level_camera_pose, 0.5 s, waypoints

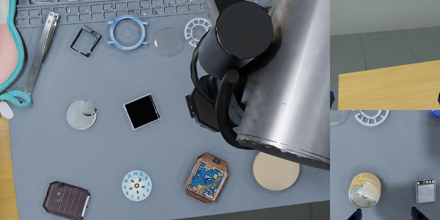R 133 651 17, 0 100 0, 96 0 29, 50. L -218 490 229, 13 29 95, 99 -4 -12, 103. Camera 703, 8 100 1, 100 -8 0
R533663254500600500596500529050 L445622307513529595599496488103

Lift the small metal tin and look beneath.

R527662253500600500597500525050
